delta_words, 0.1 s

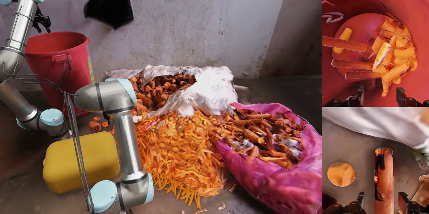R -335 934 1032, -4 97 -23, 99 0 -17, 58. L -737 367 1278, 2 96 28, -100 0 8, 56. Camera 982, 0 61 80, 100 0 0

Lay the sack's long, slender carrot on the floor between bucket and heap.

R left 14 up 125 near 14 tipaway 5 tipright 1 close 1 L right 0 open 1
